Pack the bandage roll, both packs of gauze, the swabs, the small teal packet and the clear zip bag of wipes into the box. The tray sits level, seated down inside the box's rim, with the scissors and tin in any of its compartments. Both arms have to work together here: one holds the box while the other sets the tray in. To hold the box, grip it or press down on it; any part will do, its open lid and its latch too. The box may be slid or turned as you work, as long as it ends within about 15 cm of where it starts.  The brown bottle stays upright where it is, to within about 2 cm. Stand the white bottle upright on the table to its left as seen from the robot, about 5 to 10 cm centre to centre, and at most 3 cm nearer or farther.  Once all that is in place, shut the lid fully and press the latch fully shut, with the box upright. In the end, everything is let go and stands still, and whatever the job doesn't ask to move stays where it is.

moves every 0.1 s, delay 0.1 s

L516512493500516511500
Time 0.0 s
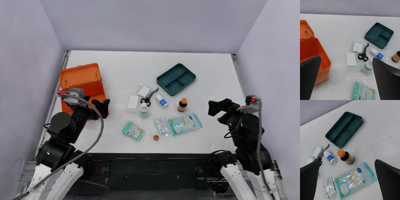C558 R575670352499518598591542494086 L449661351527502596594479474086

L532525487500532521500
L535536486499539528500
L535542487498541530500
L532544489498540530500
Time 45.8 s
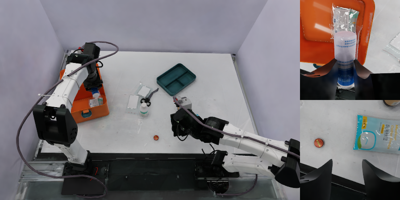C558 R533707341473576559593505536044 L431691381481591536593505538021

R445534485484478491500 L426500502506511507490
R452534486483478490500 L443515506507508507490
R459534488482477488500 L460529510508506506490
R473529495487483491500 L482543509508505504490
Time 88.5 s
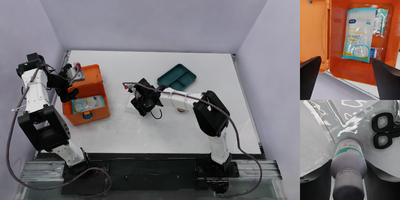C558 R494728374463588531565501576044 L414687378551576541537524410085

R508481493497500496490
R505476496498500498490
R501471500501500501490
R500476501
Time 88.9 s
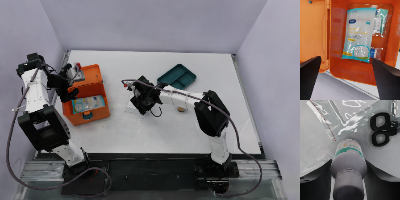C558 R493723374465589529565501576044 L414687378551576541537524410085

R500481500
R501485498
R502485498
R501486500
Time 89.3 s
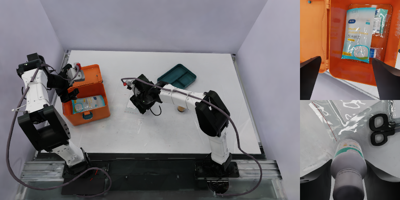C558 R493721374465589530565501576044 L414688378551576541537524410085

R500489500
R500495500
hold
R501504500
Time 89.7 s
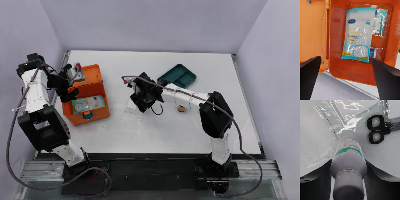C558 R493717374462587531565501576044 L414688378551576541537524410085

R501504500
R500504500
R500504499
R500504499
R501504500
R501504500
R501504500
R500504499
R500504500
R500504500
R501504500
R500503500
R500503500
R500503500
R500503500
R501503500
R500502500
hold
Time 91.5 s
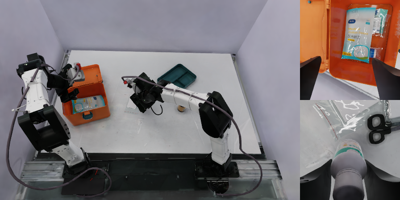C558 R493718374463588531565501576045 L414688378551576541537524410085

hold
R515499500500484500490
R531498500501468501490
R553498501500462501490
R569490507502463503490
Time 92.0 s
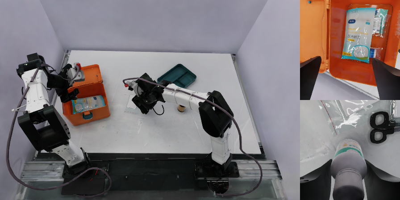C558 R501723374461590520551502586045 L414688378551576541537524410085

R570480512505466505490
R566479511506466506490
R550495508505471505490
R536512504503475504490
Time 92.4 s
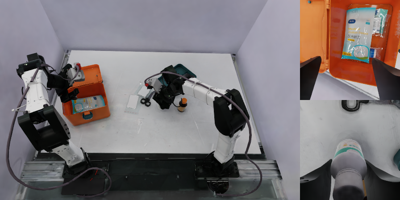C558 R521720381455588515532500595045 L414688378551576541537524410085

R518520495500484502490
R505520491498491502490
R498515490497495502490
R497509491497497502490
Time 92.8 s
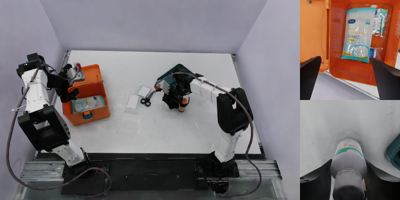C558 R530725382454588510521499598044 L414688378551576541537524410085

R497503493497497502490
R496501493498497503490
R496501493498497503520 L496500504500496501500
R496501493498498503520 L492500507499492501500
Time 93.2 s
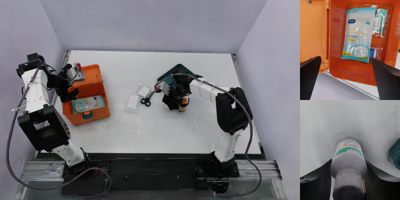C558 R530726382454588510521500598045 L414688378551576541537524410085

R497501493497498502517 L507501514499483503500
R498502493497498502500 L523502520499475505500
R501502490496498500500 L546504520498469505500
R503503487495498499500 L556497520499465505500
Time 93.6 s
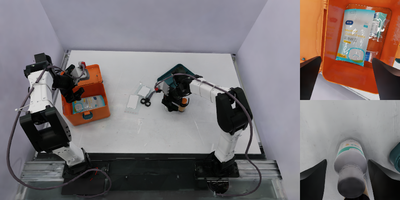C558 R529726382451587508519501598063 L422692379544580540548517414085

R512490483493499497500 L557495519500461504500
R518475479492499496500 L556498518499459503500
R524457481492503496500 L556502517497459502500
R526437488495507496500 L557503516497459502500
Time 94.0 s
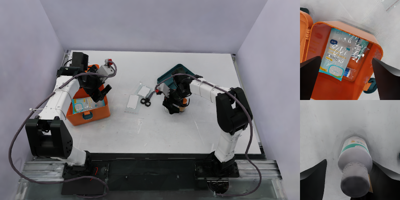C558 R532725376455589500517509598063 L445694380529585543566515427085

R524424499499518496500 L557505519497460502500
R523423503501527493500 L560502523499461502500
R531440502501531492500 L561504526501460501500
R541456503500532491500 L562509526502460501500
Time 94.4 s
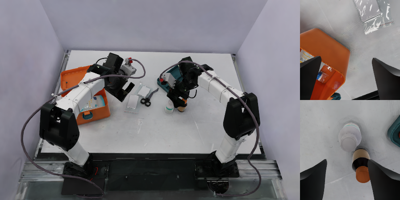C558 R535704379456589510532505595063 L467699382514590540583511446085

R546474501500527492500 L552526524501461500500
R545482504501522494500 L542541522501463500500
R530486503502515496500 L524552519501467501500
R518489501502509497500 L514554521502471500500
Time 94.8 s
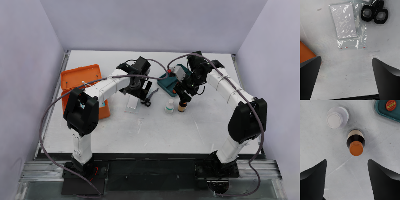C558 R545700380461591517549504587063 L482711384501593536594511468085

R510492498501506497500 L506545519503480501500
R508494497500505497500 L501538514503488502500
R508494497500505497500 L499523511504493502500
R508494497500505497500 L499511511505495502500
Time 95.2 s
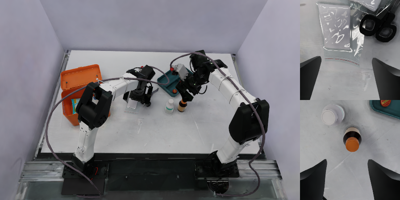C558 R547699380462591519551504586063 L483728384492595529598513484085

R508494498501505497500 L500502513507496501500
R507494498501504497500 L500498514507497501500
R506494499501503498500 L500499513507498501500
R504496500 L499499512506498502500
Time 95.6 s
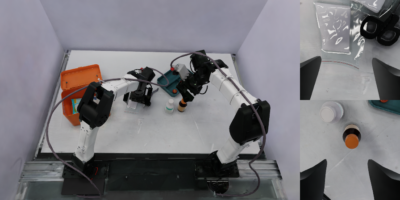C558 R548698380464591520554503584063 L483728384492595529598513485085

R502499501 L500499511506498501500
R500499502 L499499508504498501500
R500499503 L500500505
R499499503
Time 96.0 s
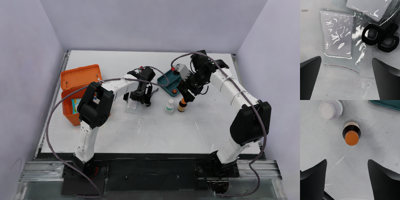C558 R549698379466592520555502584063 L483728387491594534598514488085

R499499503
R499499503
R499499502
hold
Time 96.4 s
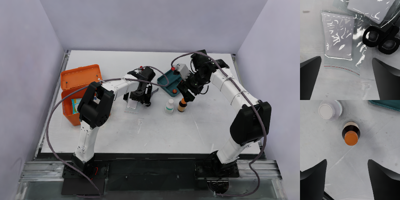C558 R549697380466592521555502584063 L483728387490593535598515489085

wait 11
L502503504501506499500
L504507508502512498500
L502513506501510498500
L499519502500506499500
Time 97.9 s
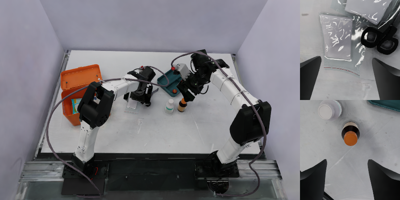C558 R549697380466592521555502584063 L484728388492593536598514485085

L496521498
L494521497
L493515500499502499500
L491510502499503498500
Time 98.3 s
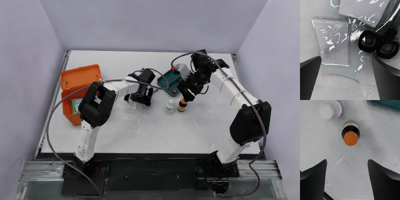C558 R549697380465592520555502584063 L484733388494593535597514481085

L492508503499503493500
L493508503498503488500
L489508501498501487500
L486508501498500489500
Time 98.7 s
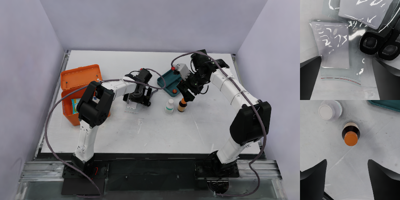C558 R549697380465592520555502584063 L483735388503594533598504480085

L484507500499500495500
L484505498499500499500
L488505495
L490505494
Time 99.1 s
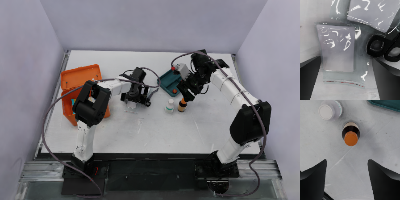C558 R549697380465592520555502584063 L481735390507594533598500481085

L490505494499501501460
L490505494499500501460
L490505494498500501460
L490505494498500501460
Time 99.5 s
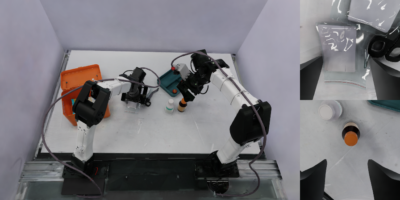C558 R549697380465592520555502584063 L481735390507594534598500481078

L490505494498500501460
L490503492
L489500491497500502490
L490497491497500502490
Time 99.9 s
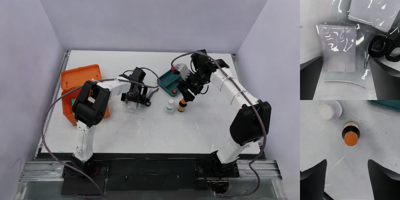C558 R549697380465592520555502584063 L481735390507594534598499481078

L490495492497500502490
L491492492497500502490
L491489492497500502490
L492485492497500502490
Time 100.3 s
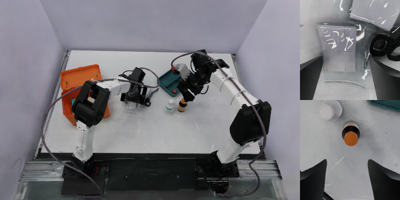C558 R549697380465592520555502584063 L480735389506594533598500481078

L493481493
L495477496
L497473500
L498469502
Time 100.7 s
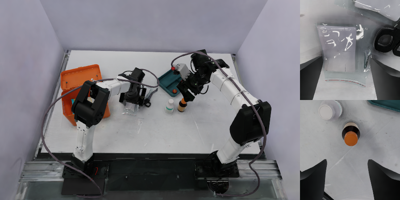C558 R549697380465592520555502584063 L478735386503596527598502482078

L498467503503501499490
L497459501502501499490
L497454500501501500490
L501448506504501498490
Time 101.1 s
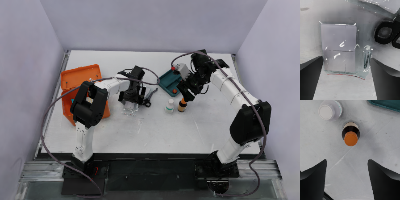C558 R549697380465592520555502584063 L477729386503596526598502481078

L504444511507501496490
L503456510507501496490
L501467506505501497490
L499479502503500498490
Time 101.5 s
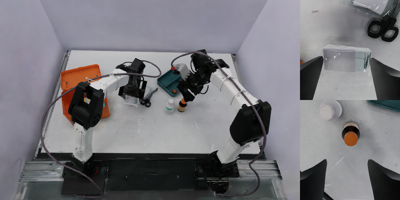C558 R549697380465592521555502584063 L479719388505595530598501481078

L498483501
L500483503503501498490
L500483504504501498490
L501484504504501498490
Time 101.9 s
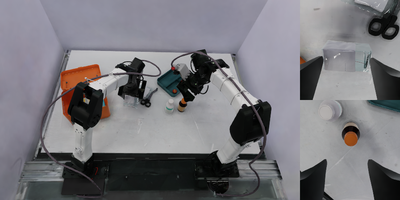C558 R549697380465592521555502584063 L478719387504596529598501481078

L502486503503500498490
L502491502
L501498501
L499504499
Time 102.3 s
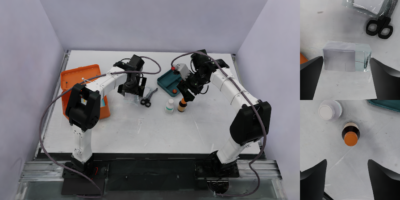C558 R549697380465592521555502584063 L479714389506594533598500481078

L499505498
L499504499
L499504499
L499504499
L499504499
L500504499
L500504499
L500504499
L500504499
L500504499
L500504499
L500504499
L500504499
L500504499
L488487488496496504490
L476469477492491508490
R499500502501501500500 L472447480494488508490
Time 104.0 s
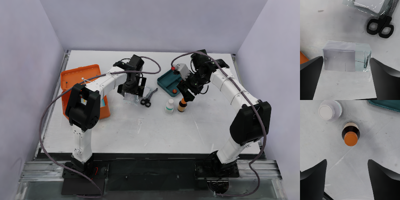C558 R549697380465592521555502584063 L477714386504596528598501483078

R499499505502502500500 L472425492501486506490
R482501515504502501523 L463424501507486503490
R465504524506502502523 L452431502510486502490
R448506531508500503516 L436451497509487502490
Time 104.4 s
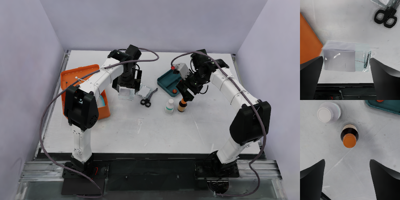C558 R547698381465591522555501584077 L471698386498596529600504493078

R439507534509500503500 L429463496510488502490
R439505536510500503500 L425475493509489503490
R440504537510501503500 L425485490507491505490
R441504537510501503500 L426489493507491505490
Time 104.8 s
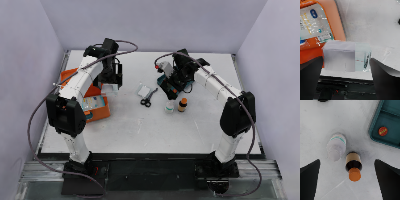C558 R528702389460589524550499587085 L449690384493594532599505509078

R441505535509501502500 L427490495508492505490
R439504537510501503500 L426491499510491505490
R438503538511501503500 L427491502512491505490
R437508541514500506500 L441504506512493505490
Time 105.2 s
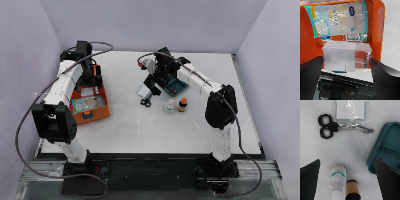C558 R508705398457586528546494589085 L426690380485594532597508524078

R438513542516500508500 L455516510512496504490
R452527535515499507500 L475529511511500503490
R464537528515499507500 L486534513510501502490
R482540516510501504500 L493536513510502502490
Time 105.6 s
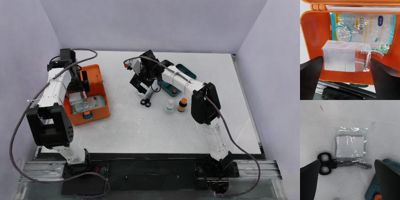C558 R489715407450579535542486590085 L411703377480593531594510532078

R496543505505501501500 L495535512510502502490
R502530502502502499500 L494528516508502502490
R504518500501502498500 L492522519507501502490
R502506502502502498500 L490513526507501502490
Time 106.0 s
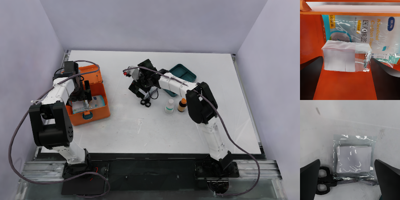C558 R489726407450579536542486590085 L411714376480593532595509531078

R502502502502502499500 L491515525504501501490
R502502502502502499500 L492513519
R502502502 L494509517
R502503502 L495501515504501501490
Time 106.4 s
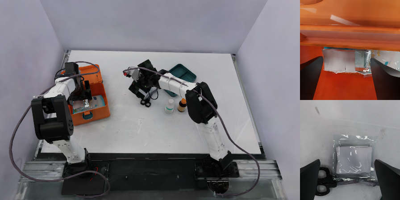C558 R489726407450579536542486590085 L409720380480593531594510532078

R502503501 L497497513504501501490
R502503501 L497495511504501501514
L497494510504501501509
L497494510504501501509
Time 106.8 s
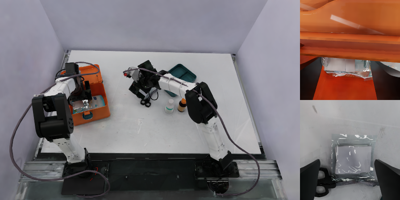C558 R489727407451579537543484589085 L408722381480593531594510532081

R499498500 L497494510504501501500
L497494510504501501500
L498494509503501501500
L499495507
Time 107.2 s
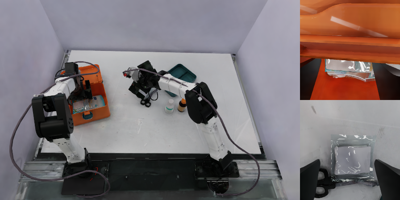C558 R489727407451579538543483589085 L408721382480592533594510531085

L503482491496501499500
L507469475489500498500
L507449477490502497500
L507435482494503496500
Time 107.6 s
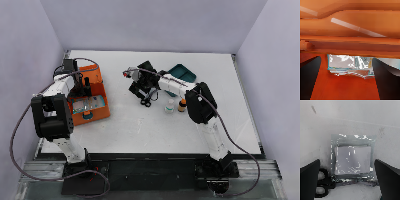C558 R489727407451579538543483589085 L408716383480592533595510531085

L496433499500504495460
L485436512505505493460
L470460526505504493463
L463488536502504493490
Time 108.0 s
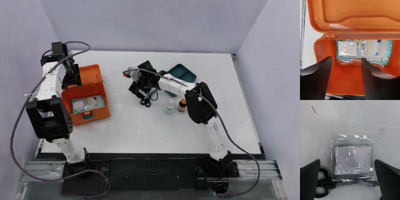C558 R489727407451579538543484589085 L404693389483590541596505529046

L463516538497504493494
L465525538495504492500
L465521542500504493500
L464514547505503495500
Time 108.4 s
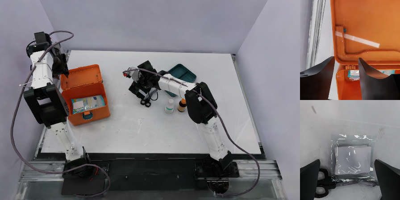C558 R489727407451579538543484589085 L387696406488589543596499528038

L476521529503502495500
L490530509499501495500
L503525496497501495500
L507516495498501497500
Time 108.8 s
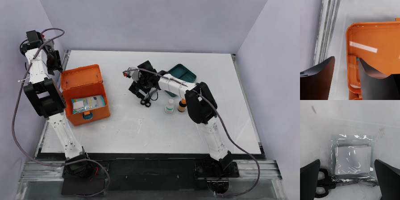C558 R489727407451579538543484589085 L379703413491589545596495529038

L506505498
L505502499
L505501498
L506501497
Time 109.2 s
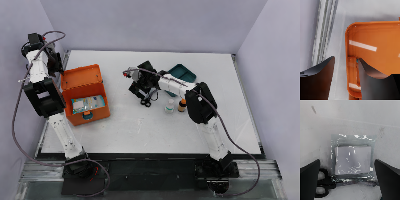C558 R489727407451579538543484589085 L379704414491589545596495528038

L505501497
L505499497
L503496499
L503494500
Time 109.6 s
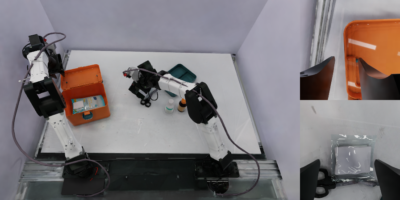C558 R489727407451579538543484589085 L379706413493589544596494528038

L502493500
L501493500
L500493500
L500495500
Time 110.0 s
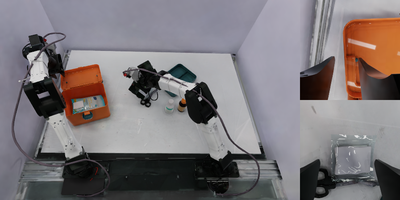C558 R489727407451579538543484589085 L380705413493589544596494528038

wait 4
R500503503
R500506507501500501500
R500512507
R499518506
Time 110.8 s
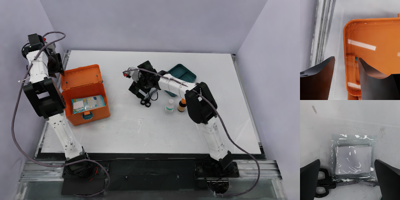C558 R489727407451579538543484589085 L380704413492589545596494528038

R499521504
R500523503500500499500
R500520503
R499517504
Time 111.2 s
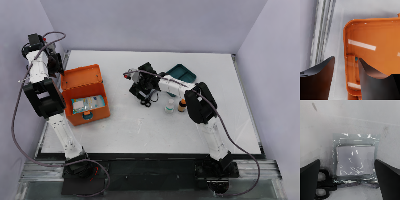C558 R489730407451579537543484589085 L380704413492589545596494528038

R502517507
R504517510499500499500
R504518510498499499500
R505519510496499499500
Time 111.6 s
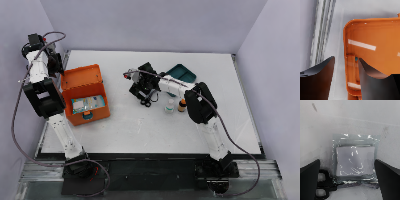C558 R489730407451579537543485589085 L380704413492589545596494528038

R506521508490499502500
R505522505483498505500
R505522508482499506500
R506522512482500507500
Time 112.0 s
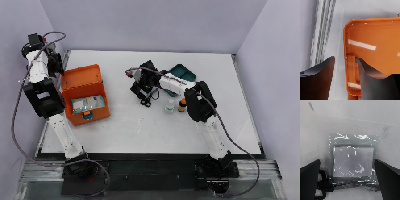C558 R490731409447579530542495591085 L380704413492589545596494528038

R505520511488501504500
R504518510493501502500
R502516505496501500500
R500516504
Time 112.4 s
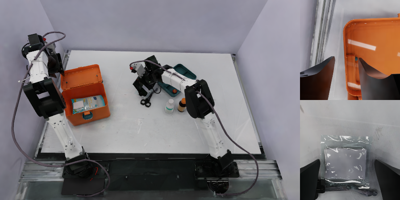C558 R492732412444579525543503590085 L380704413492589545596494528038

R500516504
R500517504
R500517504498500499482
R500517503498500499482
